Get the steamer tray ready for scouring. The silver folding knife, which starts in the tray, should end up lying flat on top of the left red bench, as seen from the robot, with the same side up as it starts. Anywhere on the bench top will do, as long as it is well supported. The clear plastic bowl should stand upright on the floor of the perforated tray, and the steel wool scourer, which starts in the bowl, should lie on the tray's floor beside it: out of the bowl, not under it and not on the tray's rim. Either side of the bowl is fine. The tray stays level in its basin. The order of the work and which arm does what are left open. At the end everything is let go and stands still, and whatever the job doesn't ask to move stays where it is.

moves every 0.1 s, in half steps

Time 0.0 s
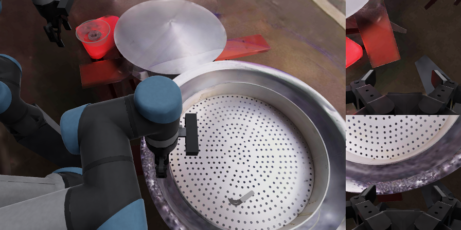C562 R490647293498600500500500400085 L394647409498600501497501400085

R517508497500496500500 L494506517499494499500
R532516493500490500500 L489512534494488497500
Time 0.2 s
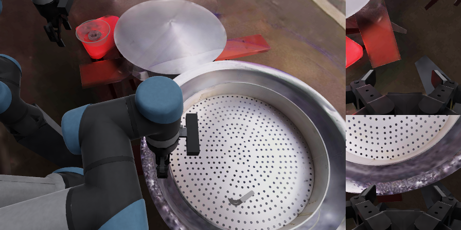C562 R491648292498600500501500400085 L394647410499600501499501400085

R563530484500482500490 L478526565489478494492
R582540479500476500490 L472534582487472493492
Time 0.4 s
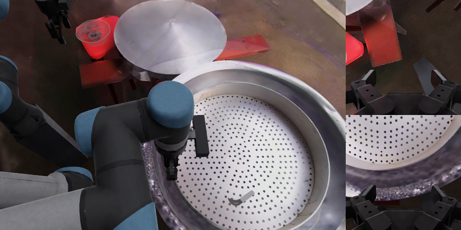C562 R497650291498600500507501400080 L392650416501600497506497400080

R611554472500468500482 L463546612483462492486
R624562468500464500490 L457552626482458490493
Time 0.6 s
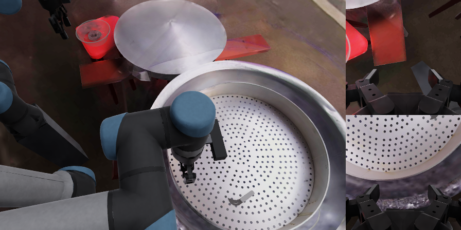C562 R508655289499600500518501402071 L389653426504600492518492402073

R635568465500460500482 L452558640477454489486
R637568466500460500490 L452556640477454489492
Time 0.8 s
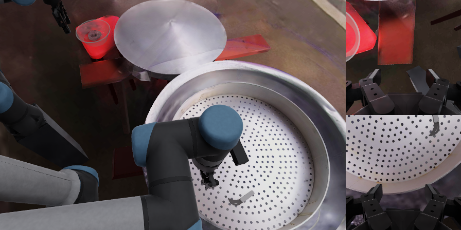C562 R520661286499600500530501405062 L385658439509599486532484406065

R635570468499462499482 L453556642477452489486
R634570466499464499491 L453556642479452487492
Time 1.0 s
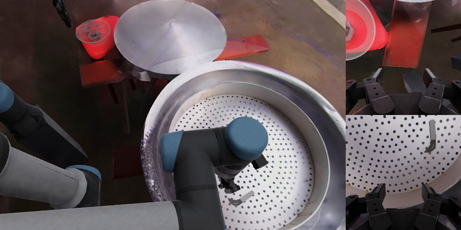C562 R532667283500600500541500409053 L380663452516597481545476414058

R624582468500470500487 L455556640479452487486
R616590471500474500494 L455554640479454487492
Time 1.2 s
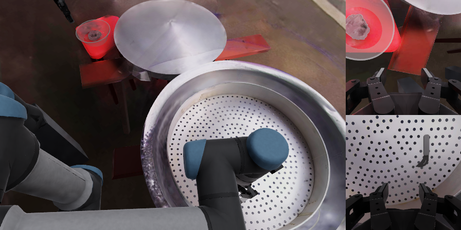C562 R544674280500600500550500413046 L376668465523595478556469423051

R600608475500484500494 L455558640477456489486
R590616477500490500500 L455562638480458489493
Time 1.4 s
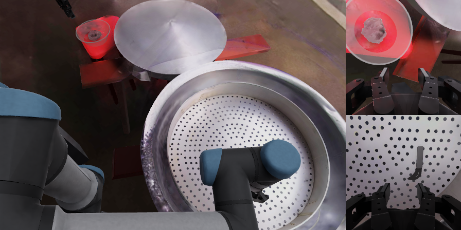C562 R553684278500600500554500416043 L372673478529592475564462434043

R572616481 L456572631483464492491
R561604484 L459578625487470493500
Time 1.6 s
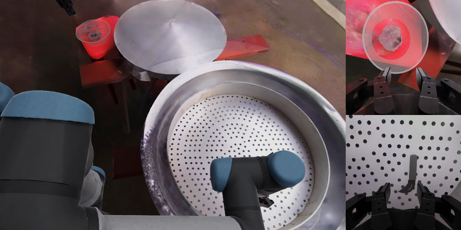C562 R560694276500600500555500416043 L369680490535590474570457443038

R541578490 L464580605490482496500
R531560491 L470578588494490497500
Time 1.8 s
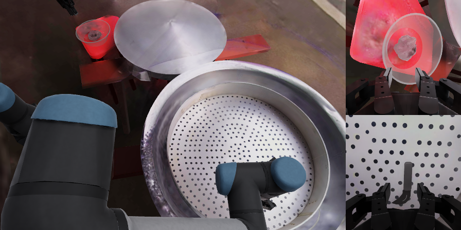C562 R564701276500600500555500416043 L366687500537589474572455448037

R514532494 L478564560
R506516497 L483550545
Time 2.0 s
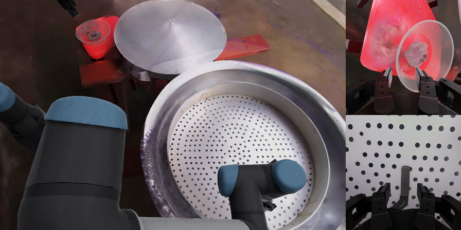C562 R565703275500600500555500416043 L364692505538589474573454449037

L492526520
L494514509
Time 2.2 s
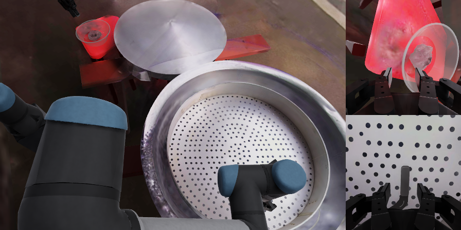C562 R565703275500600500555500416043 L363694507538589474573454449037

L499504499
L499504499
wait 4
R499512499
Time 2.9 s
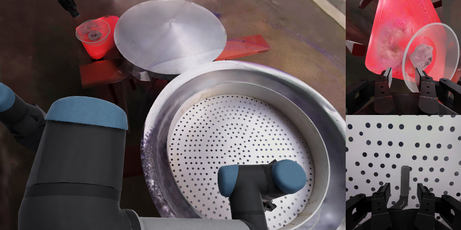C562 R565704275500600500555500416043 L363694507538589474573454449037

R497522497
R499536496
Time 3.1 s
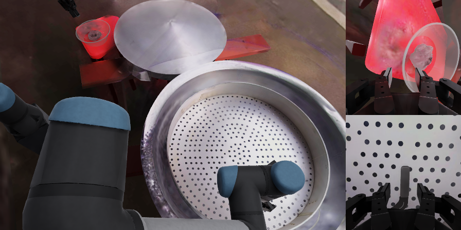C562 R565706275500600500555500416043 L363695507538589474573454449037

R499542496500502500500
R499536496
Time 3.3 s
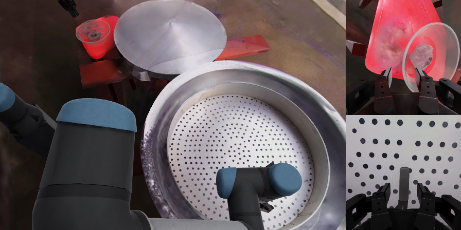C562 R565710275500600500554500416043 L363695507538589474573454449037

R499524499
R499512499500502500492
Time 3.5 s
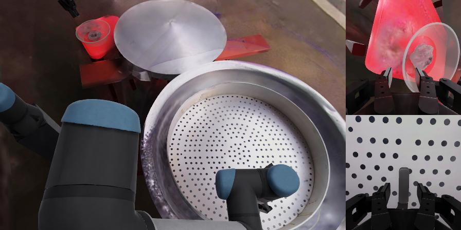C562 R565711274500600500554500416043 L363695507538589474573454449037

R500506500500502500492
R499502499500500500483
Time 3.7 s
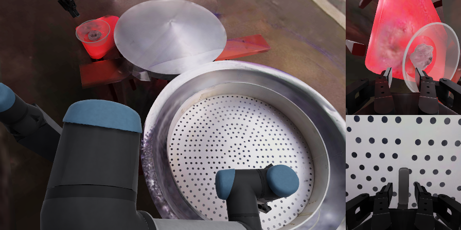C562 R565712274500600500554500416035 L363695507538589474573454449037

R500502500500500500490
R499502501500500500466
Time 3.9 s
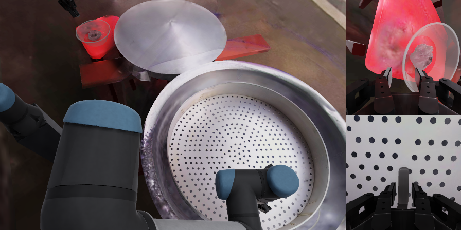C562 R565712274500600500554500416026 L363695507538589474573454449037

R499502501500500500474
R500500500500500500475
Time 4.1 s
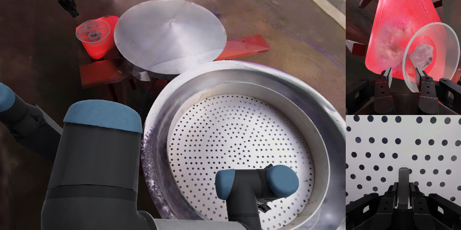C562 R565712274500600500554500416016 L363695507538589474573454449037

R500500500500500500484
R500500500500500500484
R500500500500500500484
R500484500
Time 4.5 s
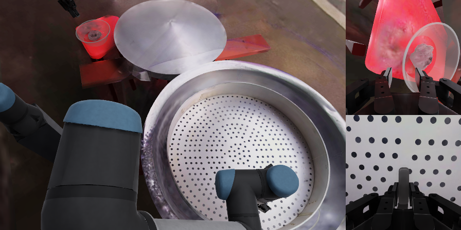C562 R565712274500600500554500416016 L363695507538589474573454449037

R500470500
R500448500
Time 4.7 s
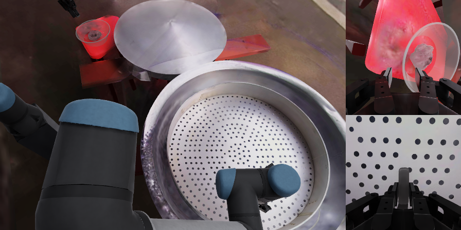C562 R564709274499600500554501416016 L363695507538589474573454449037

R501434501
R503434500
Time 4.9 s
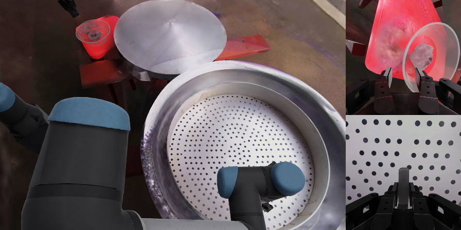C562 R564704274499600500554501416016 L363695507538589474573454449037

R503444500
R503468500
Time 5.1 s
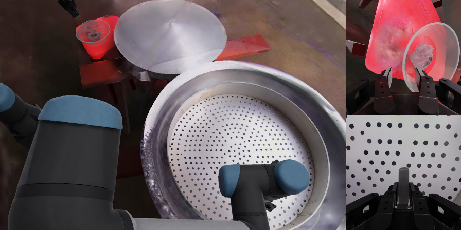C562 R564700274499600500554501416016 L363695507538589474573454449037

R503482500
R503492500
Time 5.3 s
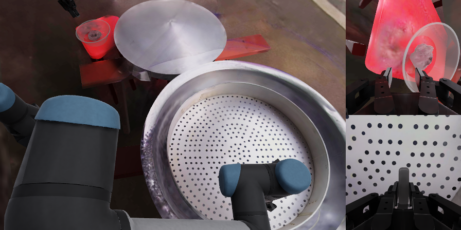C562 R564699274499600500554501416016 L363695507538589474573454449037

R503492500
R501494501
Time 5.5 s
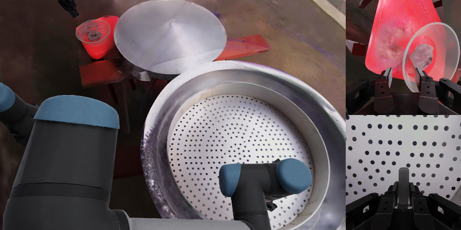C562 R565698274499600500554500416016 L363695507538589474573454449037

hold
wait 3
R487494513
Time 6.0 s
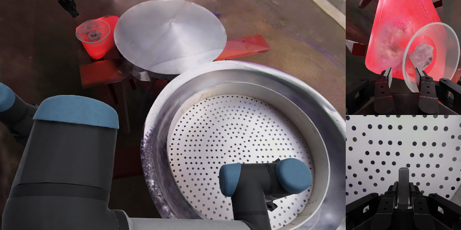C562 R565698274500600500554500416016 L363695507538589474573454449037

R475488526
R451476547
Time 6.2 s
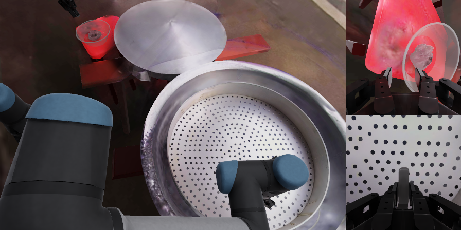C562 R562697277500600500554500416016 L363695507538589474573454449037

R437470561
R413460583
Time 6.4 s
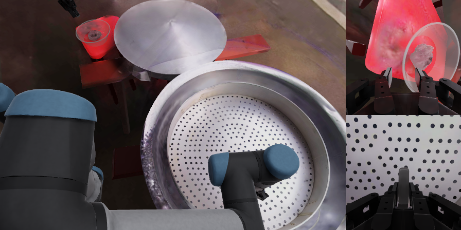C562 R556693283500600500554500416016 L363695507538589474573454449037

R402456594
R391452603
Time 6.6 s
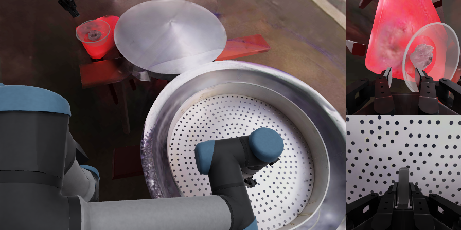C562 R547689292500600500554500416016 L363695507538589474573454449037

R392452604
R391452603
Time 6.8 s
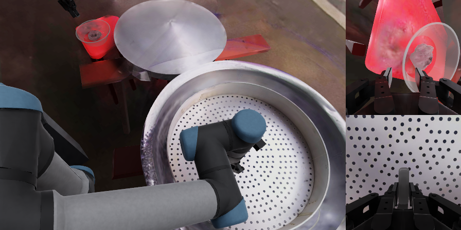C562 R538684302500600500554500416016 L363695507538589474573454449037

R391452603
R391452603
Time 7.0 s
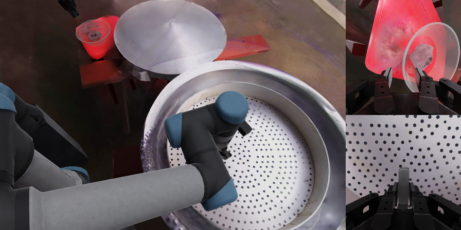C562 R528679311500600500554500416016 L363695507538589474573454449037

R392452604
R393452603
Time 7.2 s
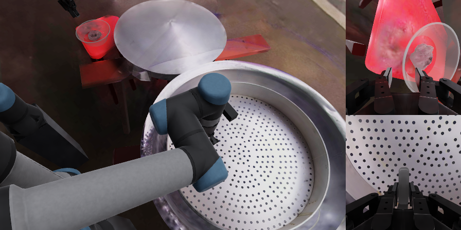C562 R518675321500600500554500416016 L363695507538589474573454449037

R392454604
R392460604
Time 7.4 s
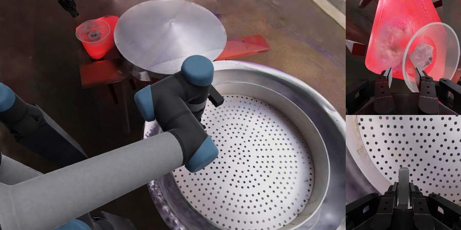C562 R508671330500600500554500416016 L363695507538589474573454449037

R392468607
R391478608
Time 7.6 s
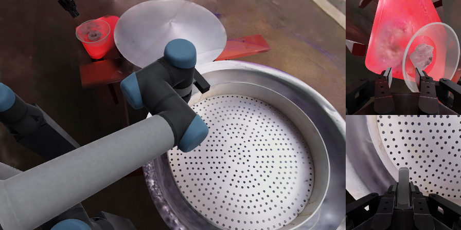C562 R499667340500600500554500416016 L363695507538589474573454449037

R389486610
R389492610
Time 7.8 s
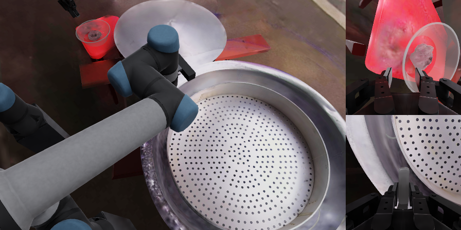C562 R488666350500600500554500416016 L363695507538589474573454449037

R389496610
R391506608
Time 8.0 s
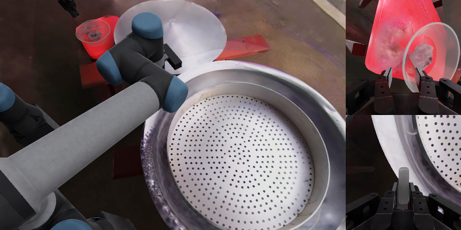C562 R478665360500600501554500416016 L363695507538589474573454449037

R392516607
R393532606
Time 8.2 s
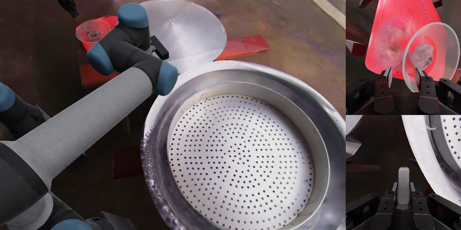C562 R469666369500600500554500416016 L363695507538589474573454449037

R395542604
R396558603
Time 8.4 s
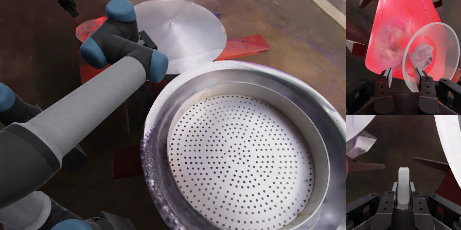C562 R459670379500600500554500416016 L363695507538589474573454449037

R399566600
R401574601
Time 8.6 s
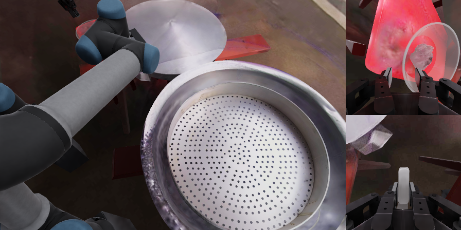C562 R450676388500600500554500416016 L363695507538589474573454449037

R401574601
R399574603
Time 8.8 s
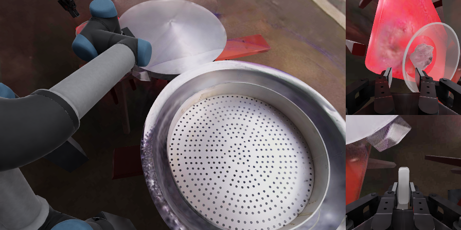C562 R441682397500600500554500416016 L363695507538589474573454449037

R399574600
R399574600
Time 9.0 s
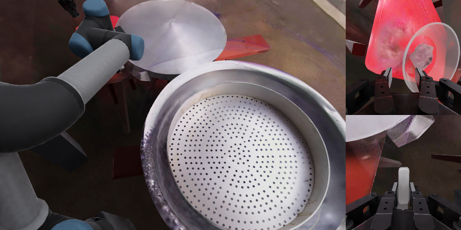C562 R432688406500600500554500416016 L363695507538589474573454449037

R399576600
R400576599
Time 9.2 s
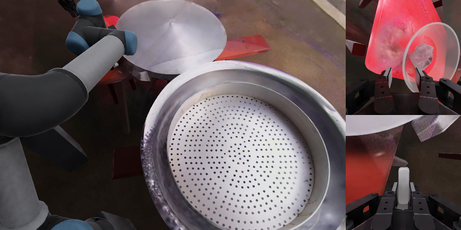C562 R422694415500600500554500416016 L363695507538589474573454449037

R402578597
R412580587
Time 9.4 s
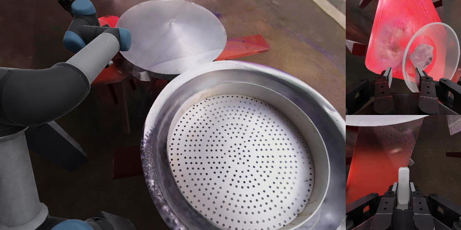C562 R414700424500600501554501416016 L363695507538589474573454449037

R420582576
R438584557
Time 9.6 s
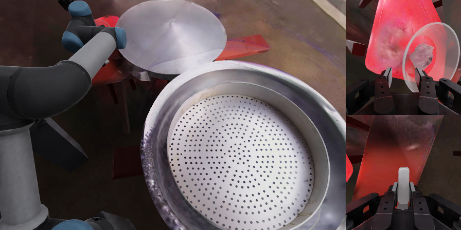C562 R407707431500600501554501416016 L363695507538589474573454449037

R451584544
R471578527
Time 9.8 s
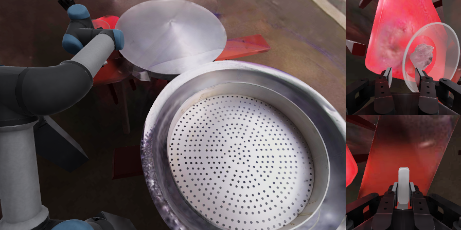C562 R403713435500600500554501416016 L363695507538589474573454449037

R480570517
R490554507
